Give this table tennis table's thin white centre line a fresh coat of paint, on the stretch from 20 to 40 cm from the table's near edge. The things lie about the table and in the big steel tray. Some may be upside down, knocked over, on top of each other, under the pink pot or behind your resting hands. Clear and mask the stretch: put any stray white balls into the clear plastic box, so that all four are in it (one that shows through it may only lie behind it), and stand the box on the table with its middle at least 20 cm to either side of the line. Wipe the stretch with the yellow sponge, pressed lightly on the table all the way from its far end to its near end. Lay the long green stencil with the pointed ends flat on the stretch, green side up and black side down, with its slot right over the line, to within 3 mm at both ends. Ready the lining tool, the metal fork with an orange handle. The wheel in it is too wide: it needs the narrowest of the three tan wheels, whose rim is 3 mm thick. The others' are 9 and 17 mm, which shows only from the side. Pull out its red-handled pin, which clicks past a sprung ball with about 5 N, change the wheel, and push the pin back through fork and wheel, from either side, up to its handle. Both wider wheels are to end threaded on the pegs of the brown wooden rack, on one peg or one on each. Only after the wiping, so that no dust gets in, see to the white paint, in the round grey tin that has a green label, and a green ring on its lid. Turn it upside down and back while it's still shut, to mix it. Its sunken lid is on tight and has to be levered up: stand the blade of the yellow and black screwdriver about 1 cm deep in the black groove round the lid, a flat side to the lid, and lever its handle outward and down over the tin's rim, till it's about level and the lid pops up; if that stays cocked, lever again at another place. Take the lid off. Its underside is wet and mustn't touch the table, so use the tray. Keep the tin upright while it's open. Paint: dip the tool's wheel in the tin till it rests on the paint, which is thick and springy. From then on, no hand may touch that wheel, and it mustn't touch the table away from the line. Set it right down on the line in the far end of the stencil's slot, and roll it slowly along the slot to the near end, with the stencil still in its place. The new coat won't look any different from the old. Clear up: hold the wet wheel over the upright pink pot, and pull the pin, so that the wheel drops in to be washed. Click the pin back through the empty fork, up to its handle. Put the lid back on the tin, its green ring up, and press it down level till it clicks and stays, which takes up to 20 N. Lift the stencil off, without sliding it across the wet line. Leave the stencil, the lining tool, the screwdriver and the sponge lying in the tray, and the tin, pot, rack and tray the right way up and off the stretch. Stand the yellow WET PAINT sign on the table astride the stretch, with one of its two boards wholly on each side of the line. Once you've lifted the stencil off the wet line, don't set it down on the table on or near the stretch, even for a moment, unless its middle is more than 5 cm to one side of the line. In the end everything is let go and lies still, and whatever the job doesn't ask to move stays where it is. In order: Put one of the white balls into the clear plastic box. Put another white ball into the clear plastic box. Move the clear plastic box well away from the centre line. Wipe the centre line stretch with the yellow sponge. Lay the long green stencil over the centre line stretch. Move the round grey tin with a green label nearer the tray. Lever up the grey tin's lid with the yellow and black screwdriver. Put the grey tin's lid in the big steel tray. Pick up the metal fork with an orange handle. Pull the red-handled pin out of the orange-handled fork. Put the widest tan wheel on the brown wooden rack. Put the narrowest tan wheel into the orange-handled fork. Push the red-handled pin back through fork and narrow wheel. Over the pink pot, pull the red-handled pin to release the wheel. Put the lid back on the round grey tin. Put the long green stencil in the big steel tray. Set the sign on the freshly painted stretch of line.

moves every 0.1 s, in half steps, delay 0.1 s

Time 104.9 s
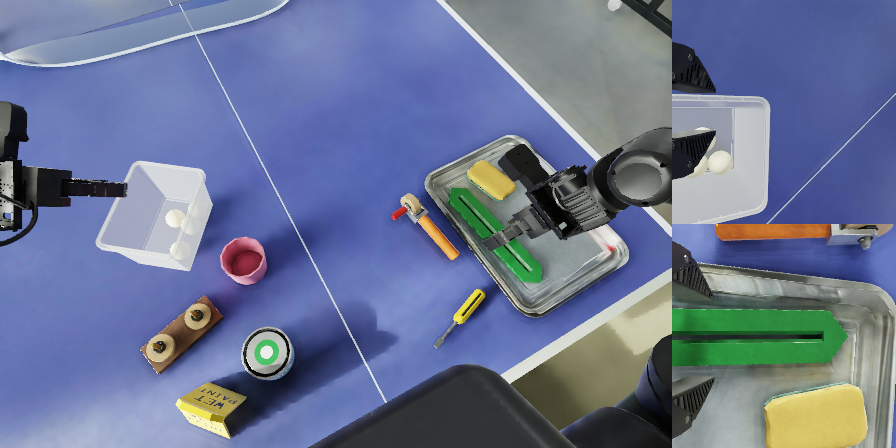C564 R589688332490598514583500556067e639575274 L396650341516586549598492483035e402591232

R498502499500500500476
R501500498500500500487
R501500498500500500487
R501500498500500500487
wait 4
R498472499
R498444499
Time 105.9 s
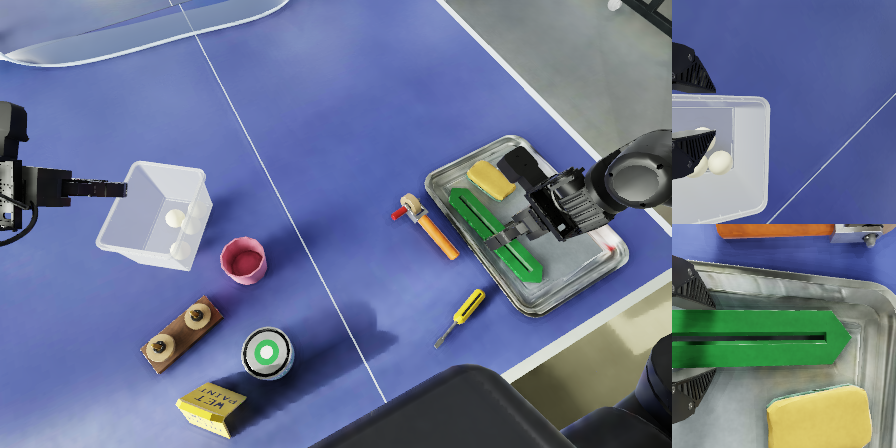C564 R589688331491599513583500556056e639575274 L396650341516586549598492483035e402591232

R471414500502504501490
R449400492504506502490
R413410479504504502490
R399426472504506502490
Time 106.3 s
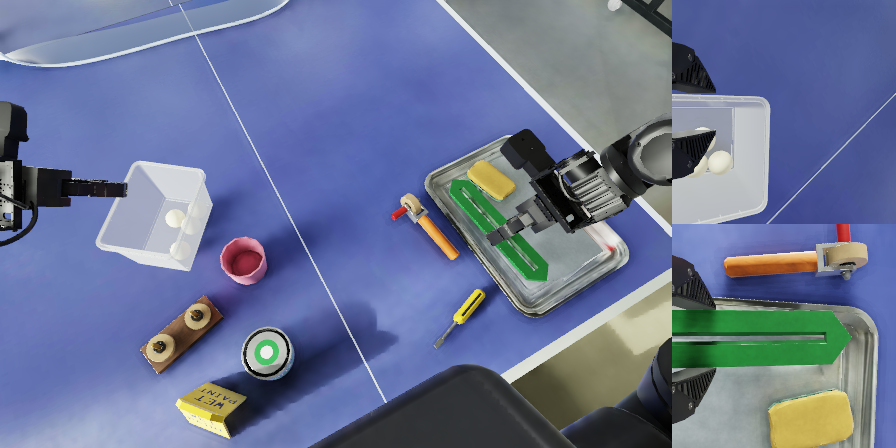C564 R583673328492599514585500553056e639573273 L396650341516586549598492483035e402591232

R377452461501504503490
R377470456
R372484449499500502490
R372490449499502502490
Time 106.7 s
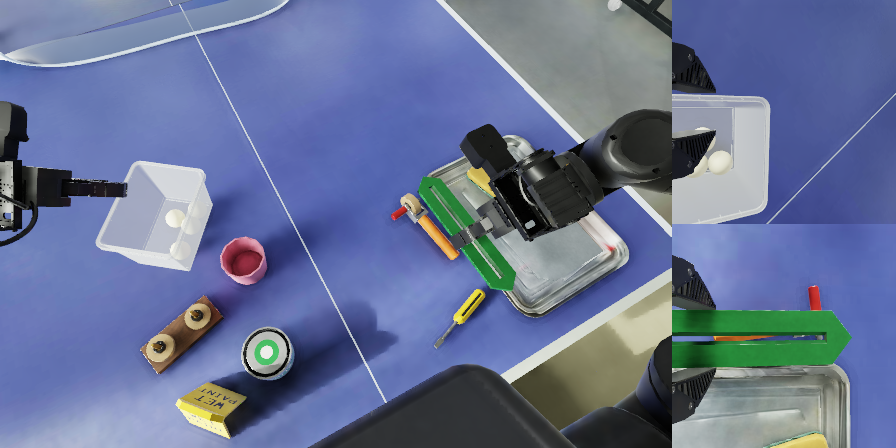C564 R557663320492598516588499548056e633579284 L396650341516586549598492483035e402591232

R368498447
R367502445499500502490
R370510444
R371518440497498503490
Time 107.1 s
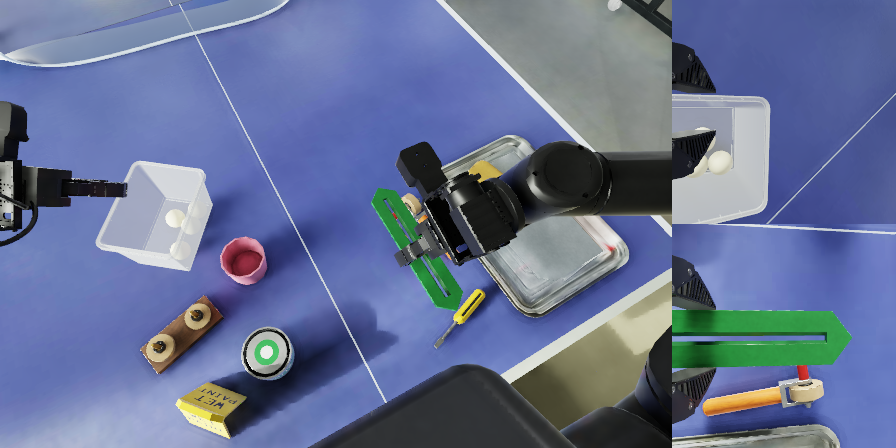C564 R532663311493598517589499545056e618593300 L396650341516586549598492483035e402591232

R375534446e377592559
R382548450497500501490e372568550
R399576452
R415590464
